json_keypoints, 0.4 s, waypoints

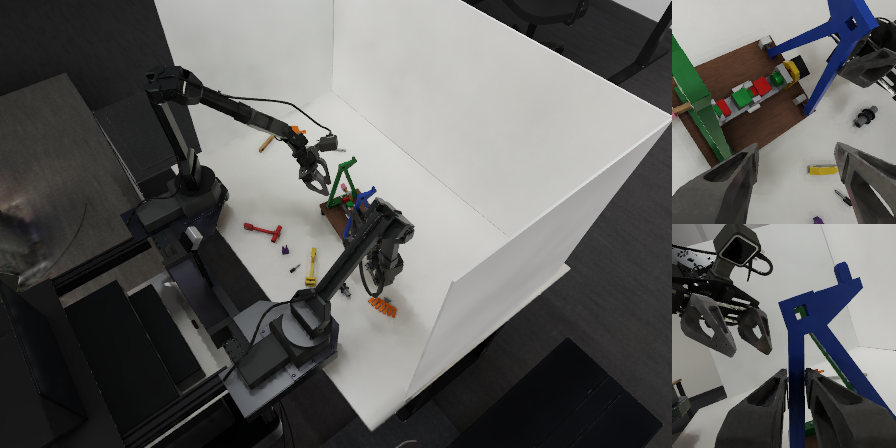R 320 -95 164, 26 91 34, 93 -15 -33, 11. L 292 17 196, 26 -58 -77, -67 -69 29, 54. Camera -222 -696 1231, 36 46 -81, 79 -61 0
{"right": {"points": [289.1, -203.2, 124.2, 305.8, -92.2, 169.5, 334.8, -96.8, 159.4]}, "left": {"points": [260.7, 86.5, 288.5, 267.6, -8.5, 206.6, 317.1, 42.6, 185.2]}}

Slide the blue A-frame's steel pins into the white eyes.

{"right": {"points": [294.9, -205.0, 124.4, 319.0, -95.2, 167.8, 337.6, -98.6, 161.2]}, "left": {"points": [260.5, 86.2, 289.1, 268.2, -8.7, 207.0, 317.8, 43.2, 185.8]}}
